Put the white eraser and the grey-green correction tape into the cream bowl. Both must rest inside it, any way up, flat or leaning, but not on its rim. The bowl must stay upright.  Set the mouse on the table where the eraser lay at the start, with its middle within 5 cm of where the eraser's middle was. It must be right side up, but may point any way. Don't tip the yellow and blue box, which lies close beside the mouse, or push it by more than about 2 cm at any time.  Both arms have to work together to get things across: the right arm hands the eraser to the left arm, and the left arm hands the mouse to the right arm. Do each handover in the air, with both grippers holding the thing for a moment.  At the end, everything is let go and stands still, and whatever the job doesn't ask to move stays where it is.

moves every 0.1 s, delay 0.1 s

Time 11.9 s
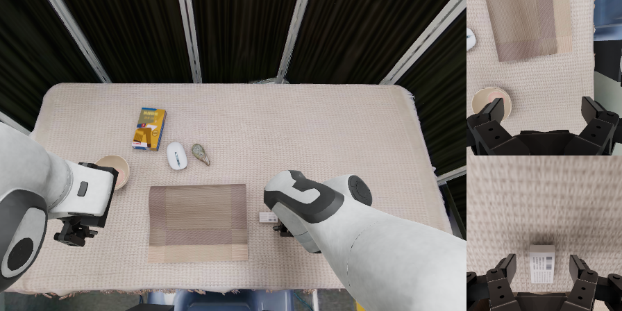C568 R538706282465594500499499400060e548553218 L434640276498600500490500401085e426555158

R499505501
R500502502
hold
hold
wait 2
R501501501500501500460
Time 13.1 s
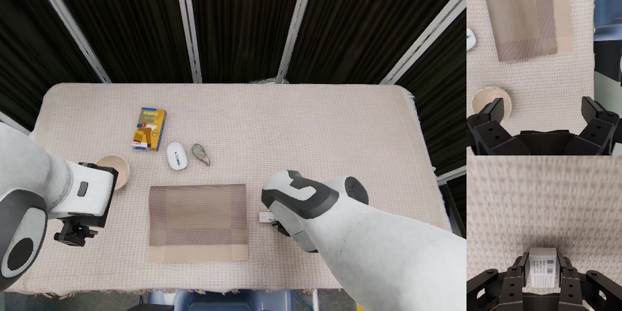C568 R537708282466594500498500400029e548554220 L434640276498600500490500401085e426555158

R500501499500500500472
R500501499500500500472
R500501499500500500472
hold
hold
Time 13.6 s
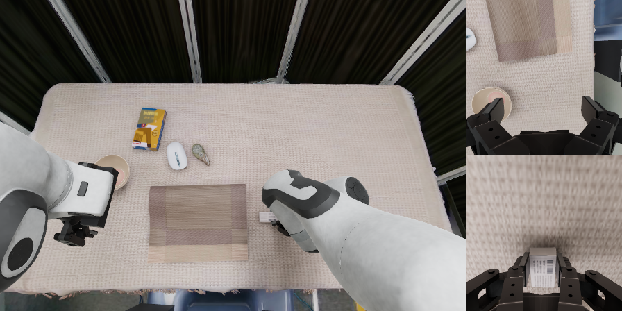C568 R537708282465594501498500400028e548554220 L434640276498600500490500401085e426555158

hold
hold
R500493499 L507504504500500498473
R500486499 L515508508500499496473
R499470500 L529517516500498492477
R497459501 L538522521499498491486
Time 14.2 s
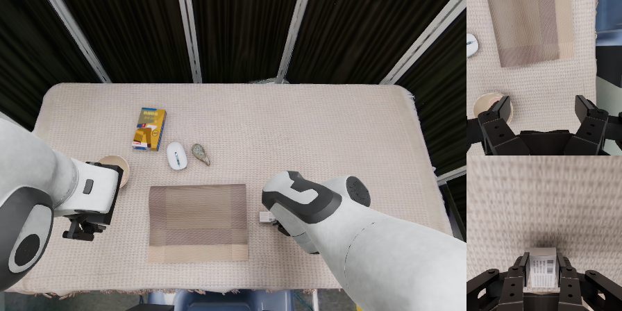C568 R537705282466594501498500400028e548553216 L438642277502600500491500400067e425553161

R482457505 L542524523499498490500
R468461510 L542522523499498490500
R452470516 L540521523500498489500
R447474520 L540522522500498489500
R445476521 L540523523500498489500
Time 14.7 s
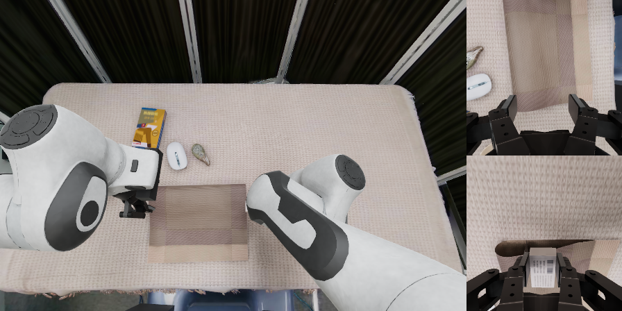C568 R522686288465594501498501400028e550548202 L459654288520598499494500400058e426548180

R446477521 L541522523499498489500
R453480519 L536518521499498490500
R460483516 L530516518500498492500
R476489511 L519510512501499494500
R486492507 L512506507500499496500
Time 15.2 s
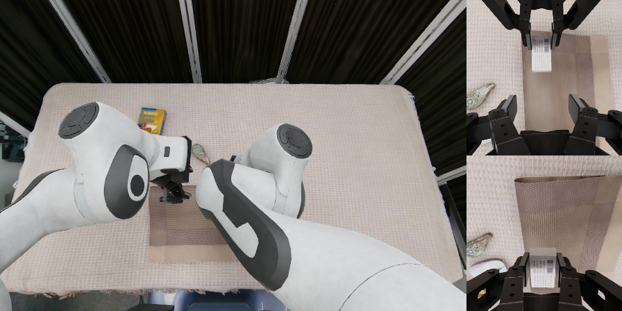C568 R497675297465594501498500400028e546549205 L477664297536593499498500400058e429547198

R497497503 L505501503
R499498501 L502500502
hold
hold
hold
